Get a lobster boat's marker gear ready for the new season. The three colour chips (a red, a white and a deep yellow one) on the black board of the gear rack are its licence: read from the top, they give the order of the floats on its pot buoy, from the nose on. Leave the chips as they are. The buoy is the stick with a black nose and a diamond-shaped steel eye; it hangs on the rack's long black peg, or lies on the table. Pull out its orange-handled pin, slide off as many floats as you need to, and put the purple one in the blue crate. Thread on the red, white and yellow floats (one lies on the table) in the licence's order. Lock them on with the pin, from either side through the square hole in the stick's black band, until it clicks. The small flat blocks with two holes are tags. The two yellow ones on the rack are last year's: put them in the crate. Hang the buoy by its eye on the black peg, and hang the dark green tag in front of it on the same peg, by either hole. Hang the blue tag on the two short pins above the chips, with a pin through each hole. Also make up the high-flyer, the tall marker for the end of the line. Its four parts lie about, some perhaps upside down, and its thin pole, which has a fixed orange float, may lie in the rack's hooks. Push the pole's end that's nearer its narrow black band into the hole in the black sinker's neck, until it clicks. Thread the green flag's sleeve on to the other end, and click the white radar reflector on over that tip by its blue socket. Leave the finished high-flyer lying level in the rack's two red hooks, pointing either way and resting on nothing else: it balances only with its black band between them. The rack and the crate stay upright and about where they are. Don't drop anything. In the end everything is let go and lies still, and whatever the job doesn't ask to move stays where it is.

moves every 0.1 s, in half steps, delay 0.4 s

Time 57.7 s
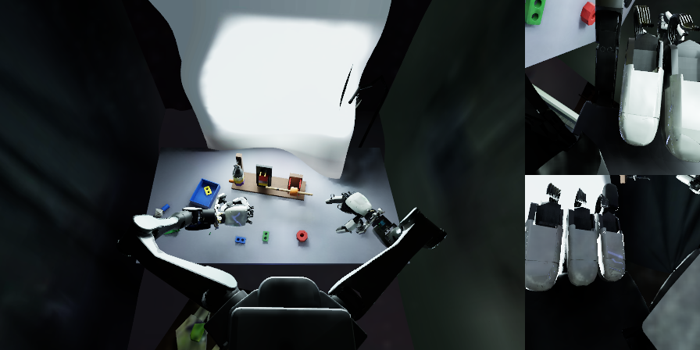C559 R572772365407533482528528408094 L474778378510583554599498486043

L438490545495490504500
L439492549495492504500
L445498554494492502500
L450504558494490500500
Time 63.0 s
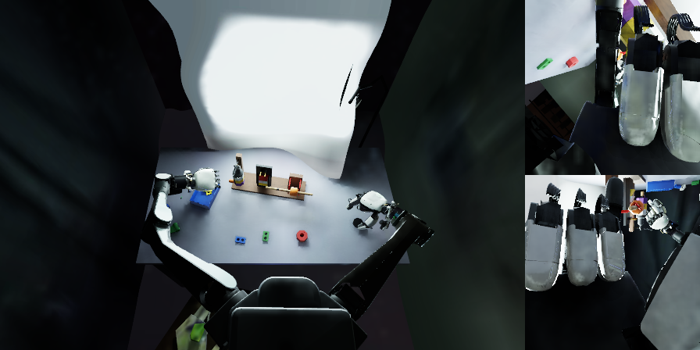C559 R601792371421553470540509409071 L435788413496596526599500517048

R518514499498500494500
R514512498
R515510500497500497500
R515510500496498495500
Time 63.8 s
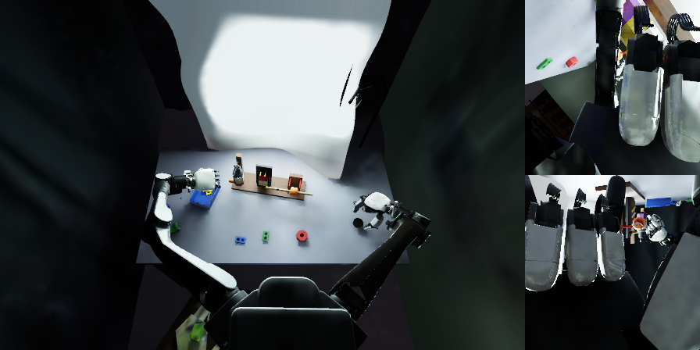C559 R609797372425558467542502409065 L435788413496596526599500517048

hold
hold
hold
R495512497
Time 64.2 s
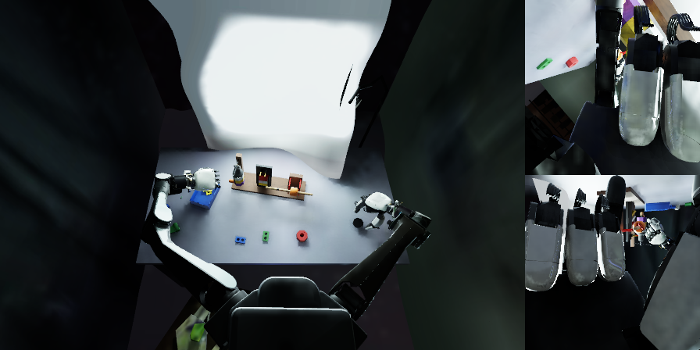C559 R610798372426559466542501409065 L435788413496596526599500517048

R491522496
R488526495
R488522495
R491518498
R494514500499502502500
R496510499
R496510499
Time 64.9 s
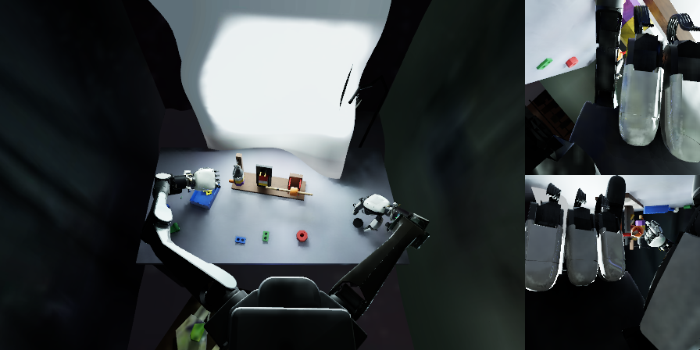C559 R609802371426558466542500409065 L435788413496596526599500517048

R494512500
R494510500
R496506501502500499462
R498502501502500499462
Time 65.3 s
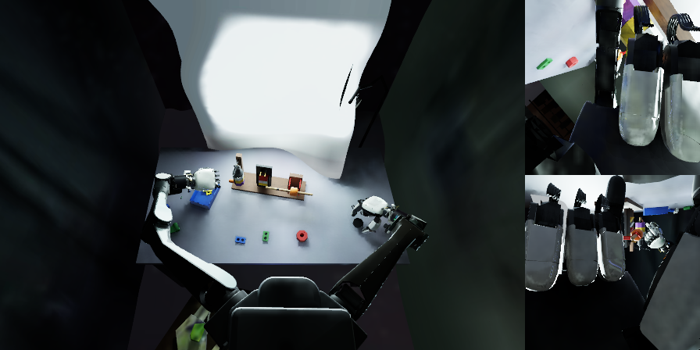C559 R608804370426558466542500409065 L435788413496596526599500517048

R498500501500500500474
R498498501500500500487
R499498502500500500487
R499500502501500502487
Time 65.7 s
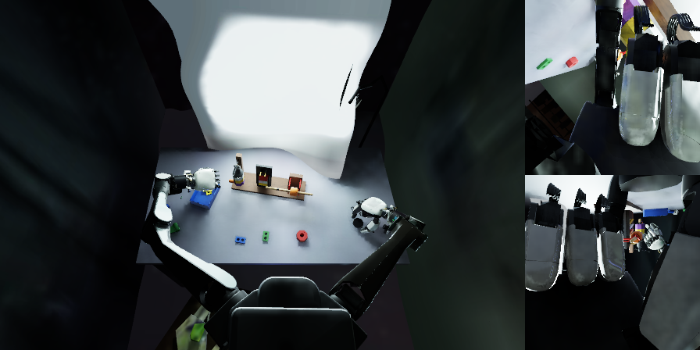C559 R608806370426558466542500409049 L435788413496596526599500517048

hold
hold
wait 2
R507478504
R517456510501500498490
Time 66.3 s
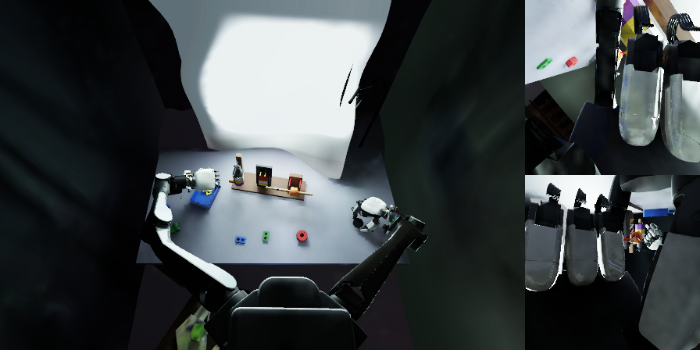C559 R608806370426558466542500409043 L435788413496596526599500517048

R512450511510494491490
R504448515517488487490
R484452503520486484490
R467456493522482481490
R450460479522482481490
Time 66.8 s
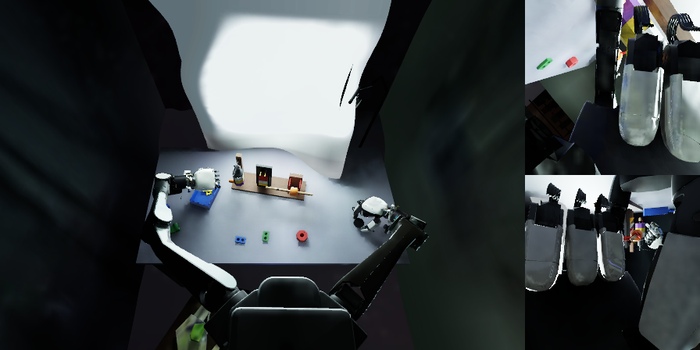C559 R609803370427559466542500409043 L435788413496596526599500517048

R443464475523480479490
R441472476523482479490
R444476481522482477490
R455482488522484477490
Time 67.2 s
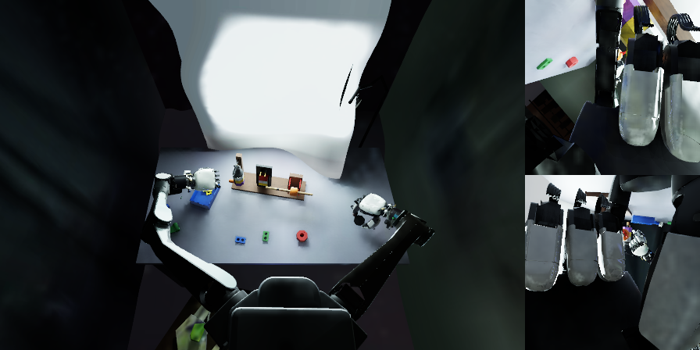C559 R605797370440573468553506415043 L435788413496596526599500517048

R463484494522486477490
R471488502522488477490
R478492509524488476490
R479498514524486474490
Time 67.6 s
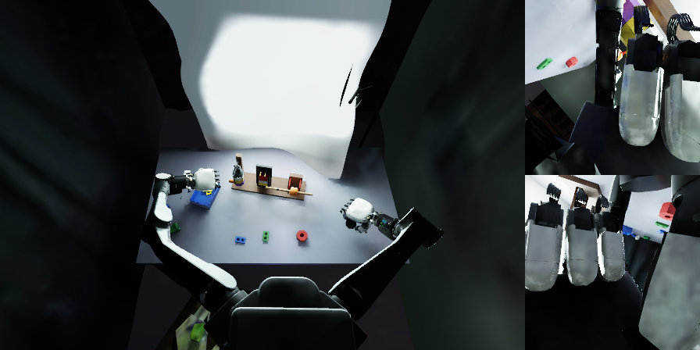C559 R595794365458587474565509425043 L435788413496596526599500517048

R478502517522488475490
R470510519522486475490
R464518519522486475490
R456526513515486481490
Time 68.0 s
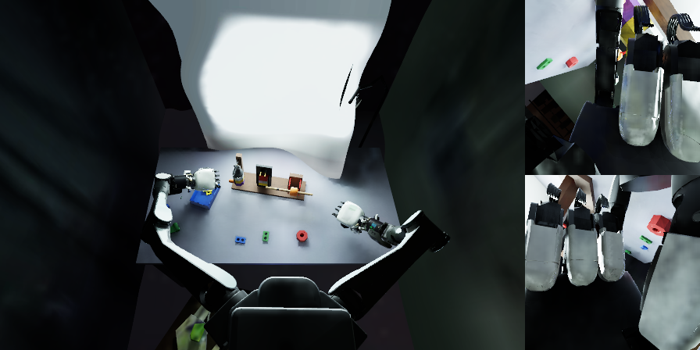C559 R590794366478597487574508434043 L435788413496596526599500517048

R454528505507490490490
R460524505506492492490
R474514503505494496490
R486514502
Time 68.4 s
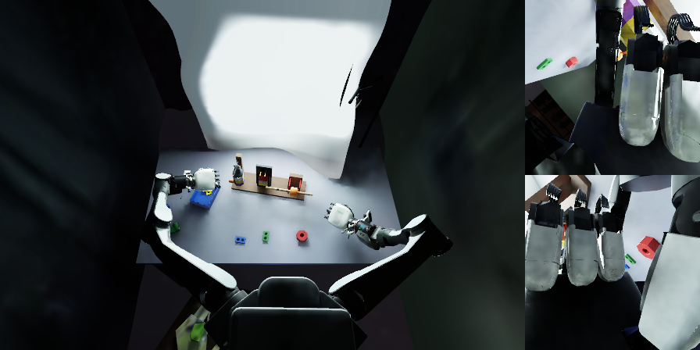C559 R585796371498600502582503443043 L435788413496596526599500517048

R492516502
R494516502502498499490
R497514503
R501508504
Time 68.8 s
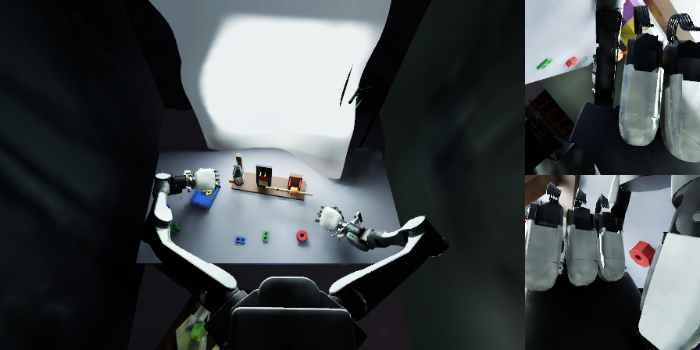C559 R579801371503600506585500447043 L435788413496596526599500517048

R502506506
R504508505
R504510505
R503506503
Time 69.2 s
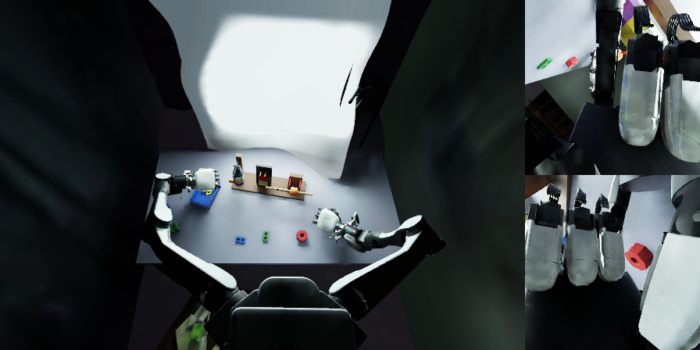C559 R577804371503600506586500448043 L435788413496596526599500517048

R502504501
R502502499499500498522
R504502499499502498522
R504502499498502499514
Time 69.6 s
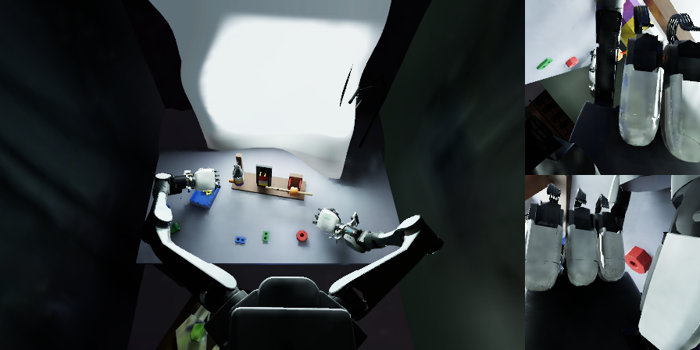C559 R577805372503600507586501449043 L435788413496596526599500517048

R502502499500500500509
R502500501500500500507
R500500500500500500506
R502500501500500500505
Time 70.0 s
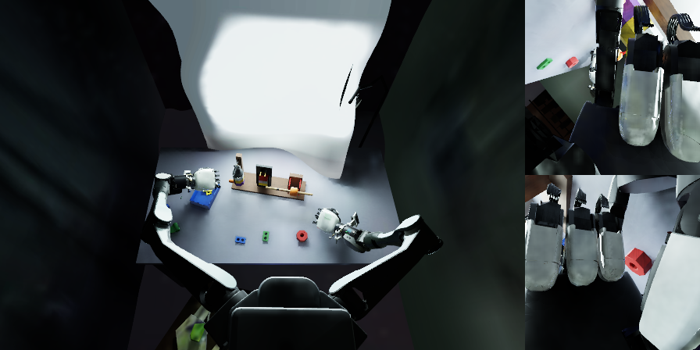C559 R577806372503600507585501448049 L435788413496596526599500517048

R502498501500500500505
R501498502500500500505
R500500500500500500505
hold
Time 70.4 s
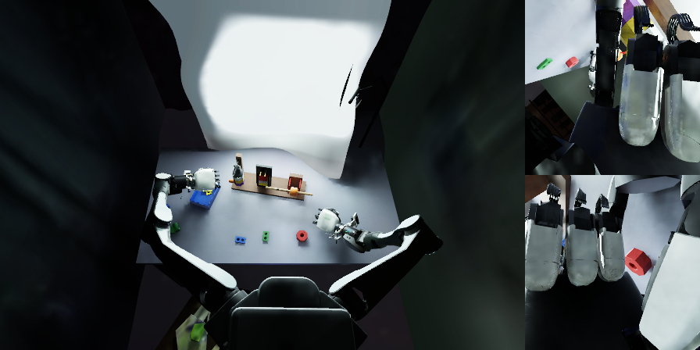C559 R577806372503600507585501448053 L435788413496596526599500517048

hold
R496476493
R492452486
R498440492499502504500
R506442505498506509500
R517434508496506516500
R522422504492504521500
R527426500489496518496
R530438497486488515500
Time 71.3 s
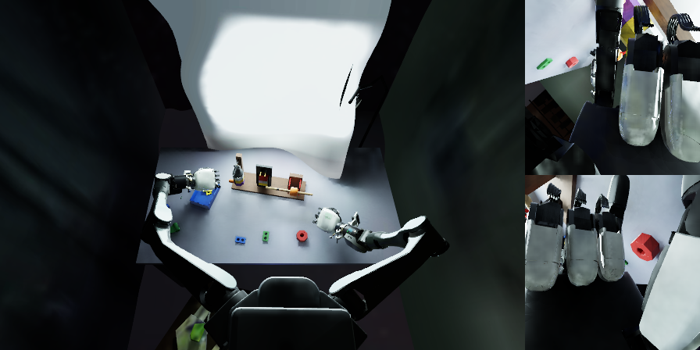C559 R576799370500600505585502447053 L435788413496596526599500517048

R537458504486488510500
R541472513489488505500
R549488532486492508495
R555498546481494512495
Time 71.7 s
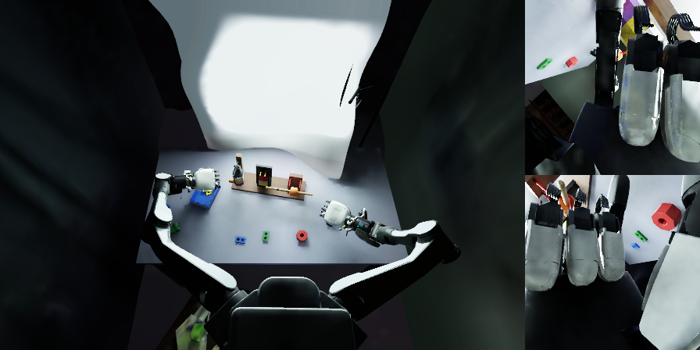C559 R578787368484598493583510445053 L435788413496596526599500517048

R548516557480496510494
R533530557480496510495
R505548544477496513495
R489560534474496512500
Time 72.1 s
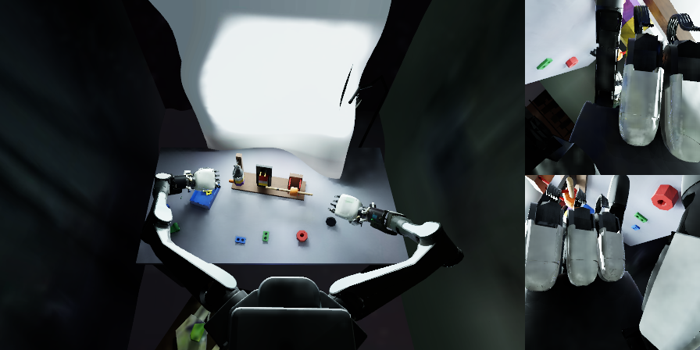C559 R586782370476595479585510448052 L435788413496596526599500517048

R472566519474496510500
R463562509478496509500
R466550504483496507500
R470540498487496506500
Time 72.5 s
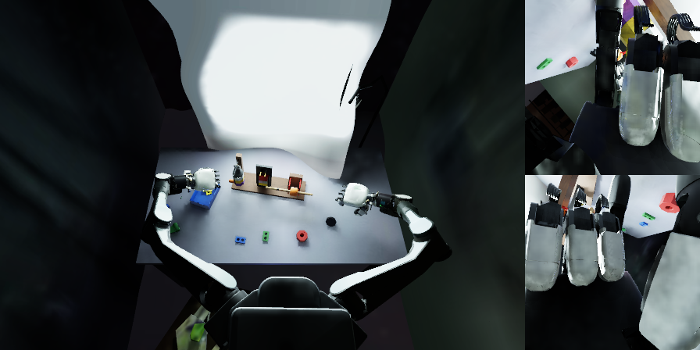C559 R593787380468588464584508446047 L435788413496596526599500517048

R476532495488496503500
R480524495490496503500
R484520496492498502500
R485516498494498502500
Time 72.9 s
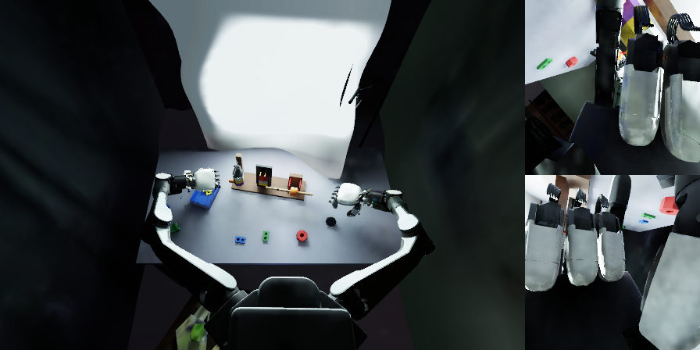C559 R588797382465579451584504446046 L435788413496596526599500517048

R487514498494498502500
R487514498
R489514497494498502500
R491512496494498502500
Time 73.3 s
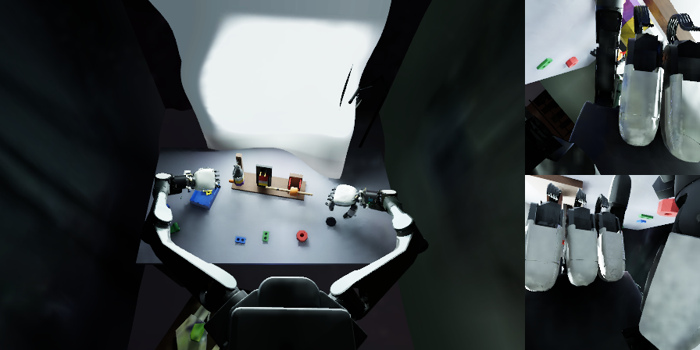C559 R585801381464576445585502447046 L435788413496596526599500517048

R494508500
R494504500
hold
hold
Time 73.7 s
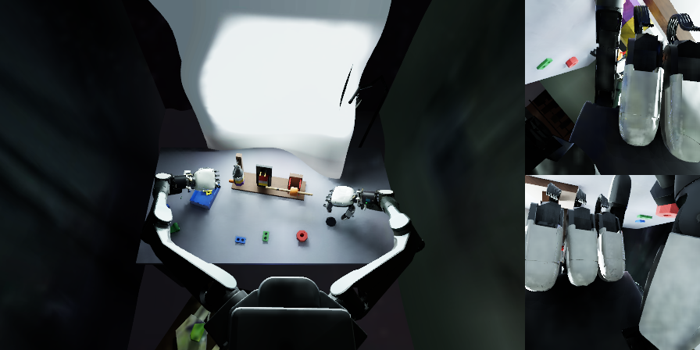C559 R583803380464573442585500447046 L435788413496596526599500517048

hold
R494502493492502507515
R490502486482502511515
R486506481486500510512
R483508478491500505510
R483506478493500504508
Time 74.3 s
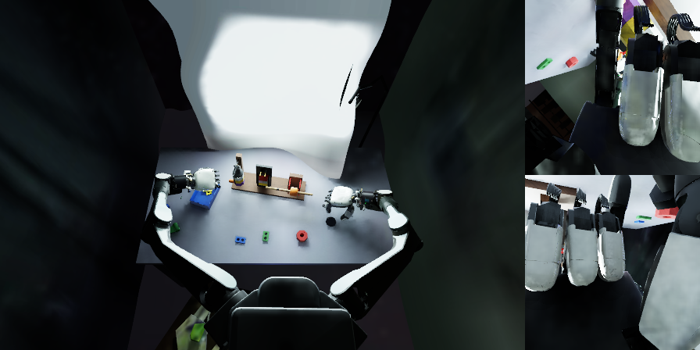C559 R583804380463572441585500448047 L435788413496596526599500517048

R486504481495500504506
R493504483496500501505
R494502485496500501505
R494502485498502501505
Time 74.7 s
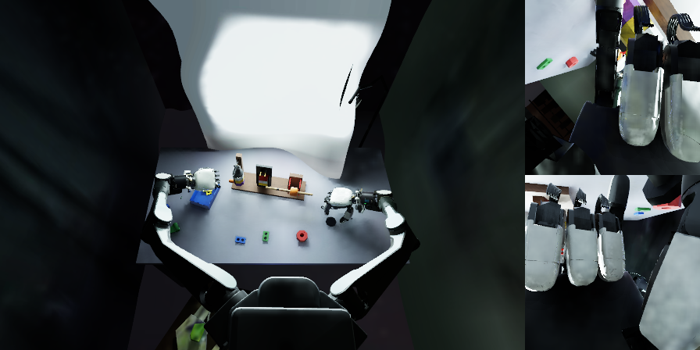C559 R580805377460565436585501447053 L435788413496596526599500517048

R494502487500502500505
R495500489500500500505
R498500494500500500467
R501500498500502500467
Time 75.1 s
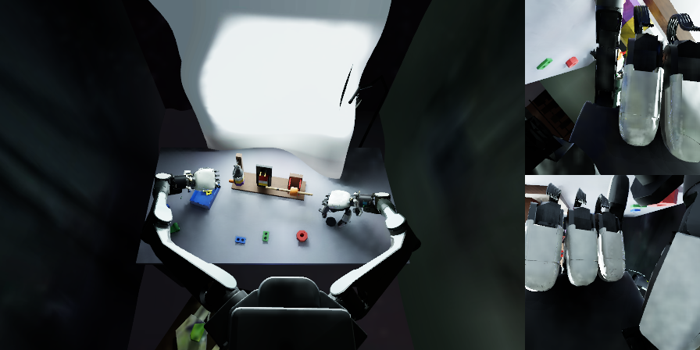C559 R578805374459563434585501447055 L435788413496596526599500517048

R502500499500502500477
R502500499500500500487
R501500498499500498487
R501500498498500499487
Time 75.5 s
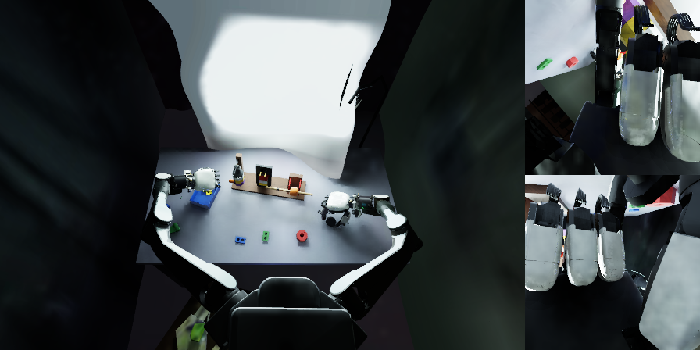C559 R577805372458562434585501447046 L435788413496596526599500517048

hold
hold
hold
hold
R509478504
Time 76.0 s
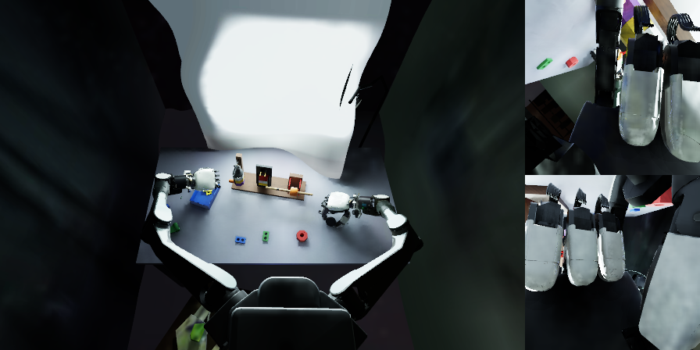C559 R577805372458562434585501447043 L435788413496596526599500517048

R517456510
R507436510507498494490
R492424509512494490490
R469426494517492487490
R457434488524490483490
R442450488528490483490
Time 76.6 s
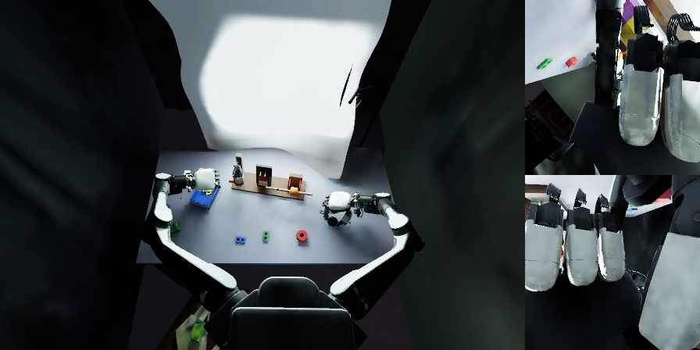C559 R579802372460563433585498448043 L435788413496596526599500517048

R434464494533490484490
R453480497522494489490
R450484500521496494490
R440488507527496492490
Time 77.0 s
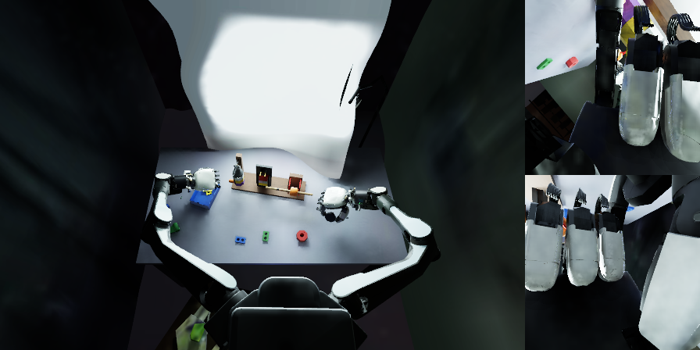C559 R572790371472574439588495453043 L435788413496596526599500517048

R442488507525496493490
R432488501524494495490
R426490509527494494490
R432490509524496495490
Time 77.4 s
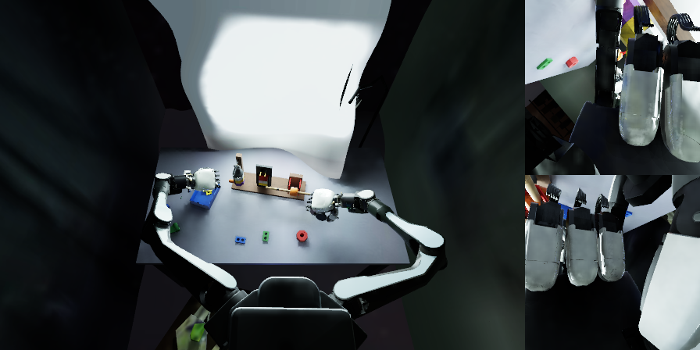C559 R561787371482586452590495457043 L435788413496596526599500517048

R437492506519496494490
R446492507519498494490
R447492511521498494490
R446494509519498494490
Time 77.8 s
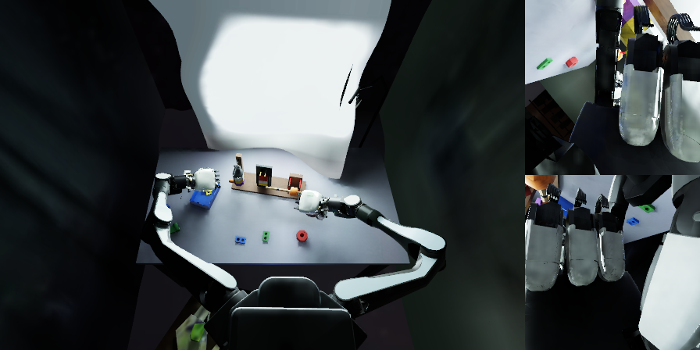C559 R550785373488594468591498459043 L435788413496596526599500517048

R432492511523496493490
R421490515529496492490
R426490511525496493490
R424494510525496493490
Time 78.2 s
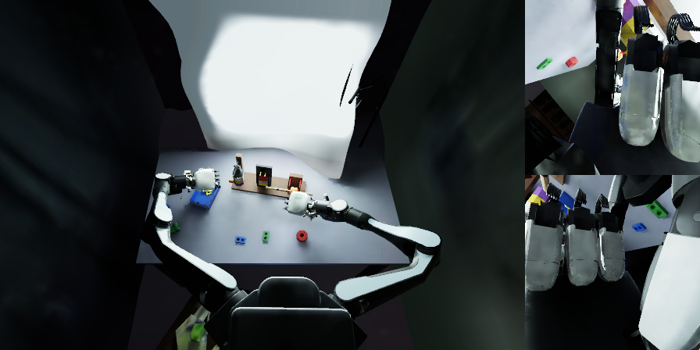C559 R540784375493598480592498460043 L435788413496596526599500517048

R421496515526498490490
R431496514522500491490
R425502507519500494490
R421506515525500493490
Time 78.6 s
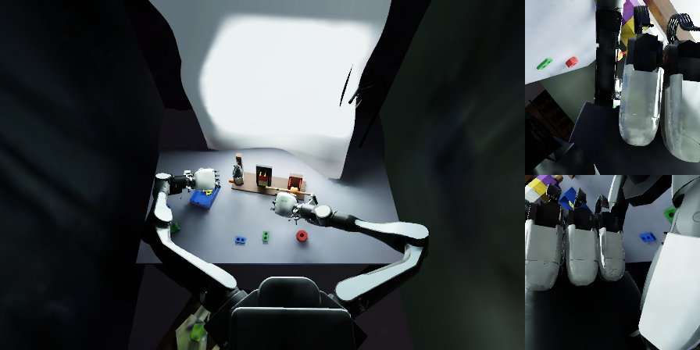C559 R529783378500600498592499461043 L435788413496596526599500517048

R429506514524500491490
R427514515524502491490
R424520518528504488490
R438518516524504489490
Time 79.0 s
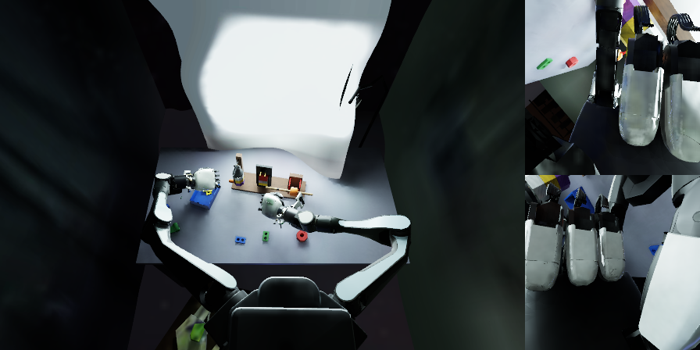C559 R517783381507599514592499460043 L435788413496596526599500517048

R433526507521506492490
R432534509526508488490
R442530507522506489490
R442536494521506492490
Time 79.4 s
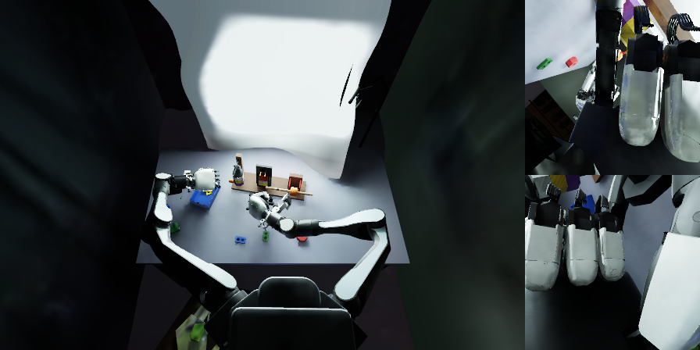C559 R506786386516594530590499457043 L435788413496596526599500517048

R448538492524506491490
R452540493522506491490
R462526490515502494490
R473522493510500497490
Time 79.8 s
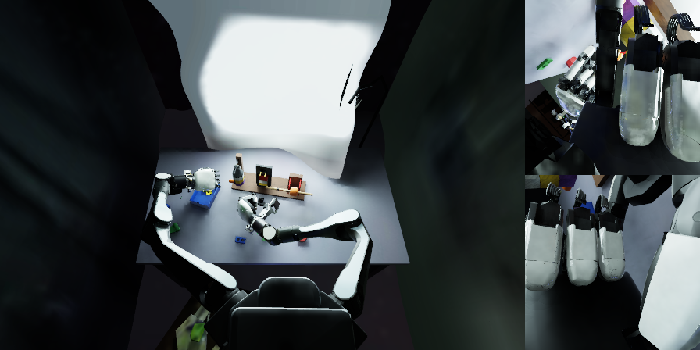C559 R496793388525587542588498452043 L435788413496596526599500517048

R483516499510502497490
R492518500508502498490
R494516500
R494510502506500498490
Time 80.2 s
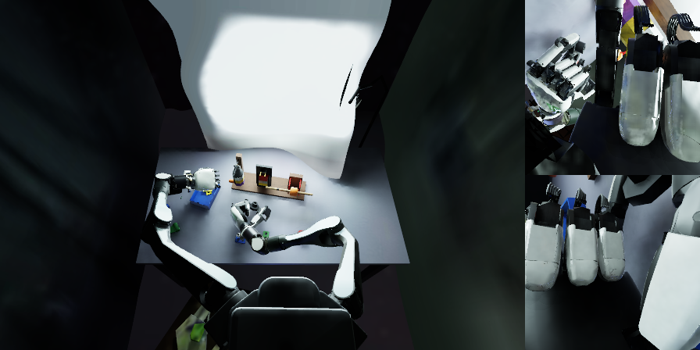C559 R489801386530581550586499449043 L435788413496596526599500517048

R492502502506500498490
R494504502
R496508501
R499510502
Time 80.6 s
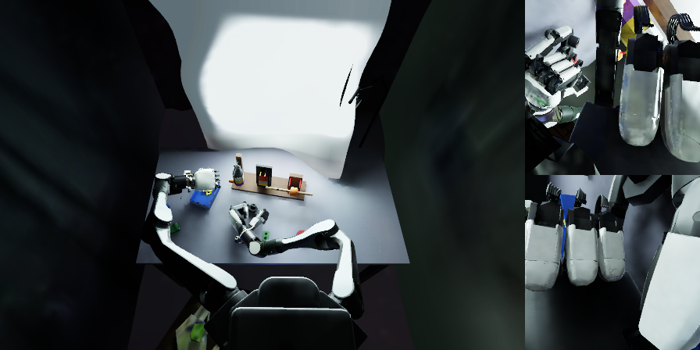C559 R488805386532579553586500448043 L435788413496596526599500517048

R499504502
hold
hold
R500502500500500500522
